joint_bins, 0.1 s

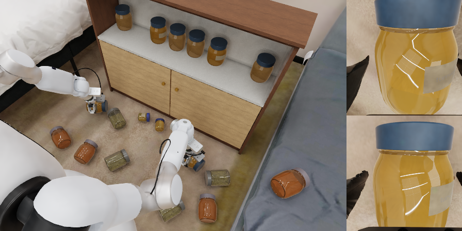R joints -26 80 -4 40 119 32 61, 559 -255 40, 12 -22 -97, -95 25 -18, 101. L joints -1 -57 96 -42 -55 20 13, 572 440 42, 30 18 -94, -80 -49 -35, 100. Camera 6 -415 1171, 53 29 -80, 51 -86 3

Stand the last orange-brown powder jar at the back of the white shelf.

128 128 129 127 129 128 128 166 128 127 128 130 128 128 130 167
